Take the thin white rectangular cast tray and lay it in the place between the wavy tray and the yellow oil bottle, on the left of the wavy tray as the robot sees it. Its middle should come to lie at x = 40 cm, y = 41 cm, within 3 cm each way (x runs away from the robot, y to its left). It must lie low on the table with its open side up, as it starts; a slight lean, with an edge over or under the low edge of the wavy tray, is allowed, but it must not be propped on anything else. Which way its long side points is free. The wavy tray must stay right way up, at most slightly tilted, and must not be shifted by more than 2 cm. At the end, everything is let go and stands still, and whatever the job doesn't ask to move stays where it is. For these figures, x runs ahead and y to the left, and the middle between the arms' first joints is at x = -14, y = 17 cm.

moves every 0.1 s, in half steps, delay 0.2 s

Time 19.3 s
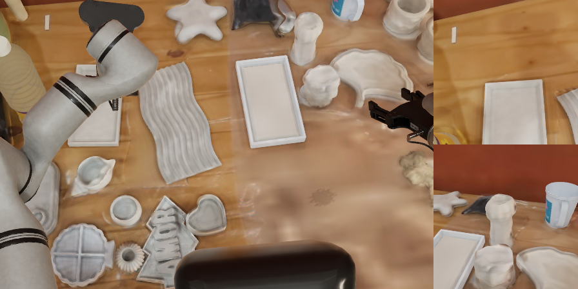C565 R583715375466557575591501541063e608698270 L453717379478591535597522503021e438648310

done
